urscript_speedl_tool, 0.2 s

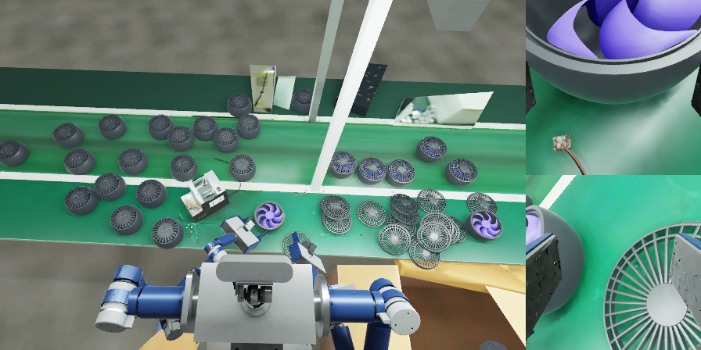R 157 1274 380, -12 56 82, 71 63 -32, 59. L -23 1296 445, 54 68 49, 67 1 -74, 86. Camera 1346, 0 88 48, 100 0 0

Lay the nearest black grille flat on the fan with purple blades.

speedl(in_tool([-0.047, 0.062, -0.131, 0.40, 0.02, 1.03]), a=5) # right
rq_move(78) # right
speedl(in_tool([0.000, 0.000, 0.000, 0.00, 0.00, 0.00]), a=5) # left
rq_move(0) # left
